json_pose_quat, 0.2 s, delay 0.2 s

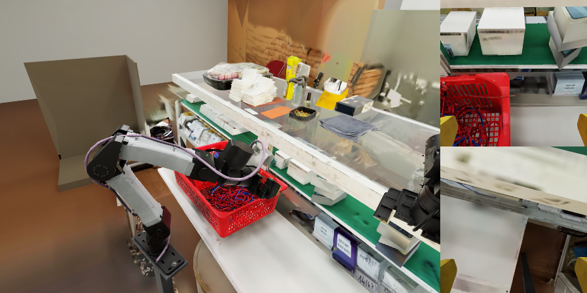R 278 -253 189, 47 2 -88, 2 -100 -1, 94. L 321 133 98, 88 -22 -43, -24 -97 0, 94. Camera -244 -212 579, 62 61 -49, 70 -72 0
{"right": {"position": [0.278, -0.253, 0.189], "rotation": [0.007, -0.970, -0.006, -0.243], "gripper": 0.094}, "left": {"position": [0.321, 0.133, 0.098], "rotation": [0.063, 0.839, -0.103, 0.530], "gripper": 0.094}}

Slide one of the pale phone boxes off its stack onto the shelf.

{"left": {"position": [0.344, 0.069, 0.101], "rotation": [0.085, 0.752, -0.105, 0.645]}}
